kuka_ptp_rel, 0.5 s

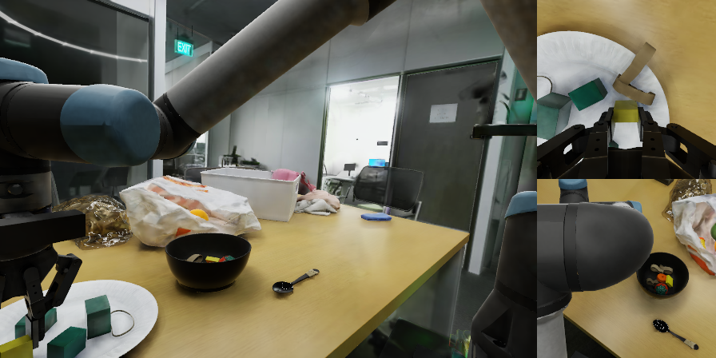R joints -148 -55 94 -128 -90 -153, 484 454 39, 0 0 -100, -8 100 0, 24. Camera 95 492 276, 62 -77 -12, -77 -63 7

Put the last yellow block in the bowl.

PTP_REL {A1 0.01, A2 -2.07, A3 -0.97, A4 3.04, A5 0.00, A6 0.01}
GRIP(0.3)
